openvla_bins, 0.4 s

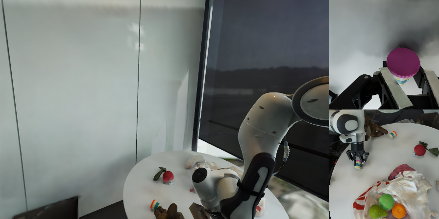R 283 555 600, 42 87 25, -25 -15 96, 41. Camera 639, 7 -99 -14

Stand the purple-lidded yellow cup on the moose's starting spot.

127 126 129 127 128 128 0
